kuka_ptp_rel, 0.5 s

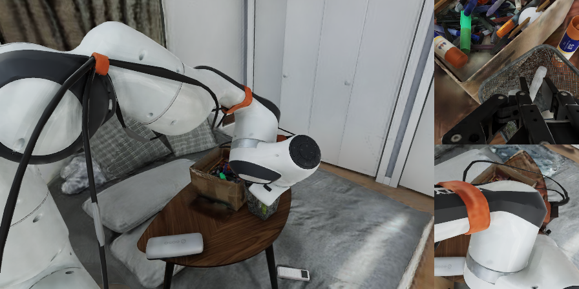R joints -6 -4 -13 -135 62 135 75, 562 -73 94, 48 50 -72, 68 -73 -5, 23. Camera -38 -365 586, 71 54 -46, 59 -81 -5

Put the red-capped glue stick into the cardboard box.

PTP_REL {A1 -1.15, A2 -2.79, A3 -0.87, A4 3.19, A5 -6.24, A6 -5.51, A7 4.58}
GRIP(23.3)
